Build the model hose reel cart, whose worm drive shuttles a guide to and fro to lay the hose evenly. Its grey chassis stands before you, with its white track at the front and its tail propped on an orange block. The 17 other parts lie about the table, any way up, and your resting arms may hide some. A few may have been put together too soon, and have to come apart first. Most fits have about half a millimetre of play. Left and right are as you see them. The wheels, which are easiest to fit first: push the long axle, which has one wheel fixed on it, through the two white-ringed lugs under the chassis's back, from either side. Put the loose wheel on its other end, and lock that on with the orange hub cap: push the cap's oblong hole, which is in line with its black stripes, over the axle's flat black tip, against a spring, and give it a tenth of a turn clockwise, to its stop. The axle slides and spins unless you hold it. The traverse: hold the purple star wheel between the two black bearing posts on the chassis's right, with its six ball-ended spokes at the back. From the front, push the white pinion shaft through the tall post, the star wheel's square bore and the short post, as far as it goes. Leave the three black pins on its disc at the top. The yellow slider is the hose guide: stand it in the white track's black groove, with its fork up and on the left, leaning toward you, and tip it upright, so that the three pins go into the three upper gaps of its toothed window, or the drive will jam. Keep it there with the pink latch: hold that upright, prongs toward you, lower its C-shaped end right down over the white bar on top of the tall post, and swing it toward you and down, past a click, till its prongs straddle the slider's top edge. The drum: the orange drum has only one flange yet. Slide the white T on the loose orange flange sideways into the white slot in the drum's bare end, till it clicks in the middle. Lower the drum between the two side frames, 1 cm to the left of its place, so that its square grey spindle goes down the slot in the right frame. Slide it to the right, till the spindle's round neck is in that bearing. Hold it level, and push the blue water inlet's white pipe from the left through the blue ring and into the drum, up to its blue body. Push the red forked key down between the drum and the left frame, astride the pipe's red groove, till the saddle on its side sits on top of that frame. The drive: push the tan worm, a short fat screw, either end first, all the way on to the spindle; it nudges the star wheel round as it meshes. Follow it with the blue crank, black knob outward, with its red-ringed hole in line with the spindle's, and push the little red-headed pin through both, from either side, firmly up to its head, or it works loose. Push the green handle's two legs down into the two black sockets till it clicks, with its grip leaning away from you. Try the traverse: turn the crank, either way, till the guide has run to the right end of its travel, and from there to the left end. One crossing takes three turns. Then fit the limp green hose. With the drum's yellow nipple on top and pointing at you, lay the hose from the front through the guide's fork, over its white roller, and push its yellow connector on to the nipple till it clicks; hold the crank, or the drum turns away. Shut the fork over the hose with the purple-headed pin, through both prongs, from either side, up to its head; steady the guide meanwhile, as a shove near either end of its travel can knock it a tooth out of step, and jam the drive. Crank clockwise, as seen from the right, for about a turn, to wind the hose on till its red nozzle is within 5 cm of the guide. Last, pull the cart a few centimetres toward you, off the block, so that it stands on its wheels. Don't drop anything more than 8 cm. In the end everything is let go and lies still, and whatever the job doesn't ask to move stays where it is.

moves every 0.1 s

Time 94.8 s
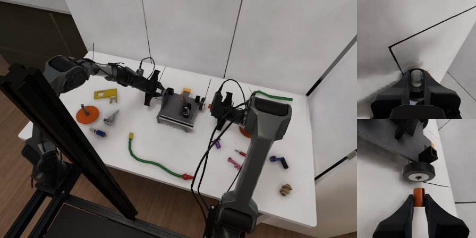C555 R537685402453553571528433569020 L484687423560574529530445578020

L499500500487500504490
L499499500482499506490
L497499500480499507490
L496499499480499508490
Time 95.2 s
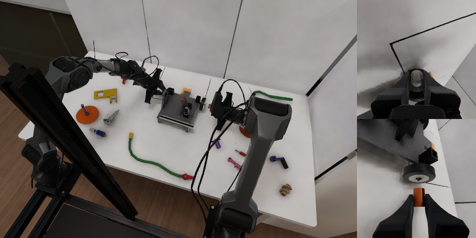C555 R537685402453553571528433569020 L484687423555582517534460585020

L496498499479499508490
L495498498479499508490
L495497498479499508490
L495497497479499508490
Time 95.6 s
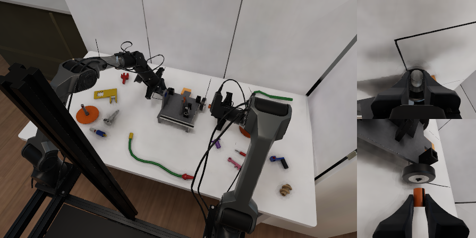C555 R537685402453553571528433569020 L484687423548588499536482591020

L495496498479499508490
L495496498485499505490
L494496498491498503490
L495496499496498501490
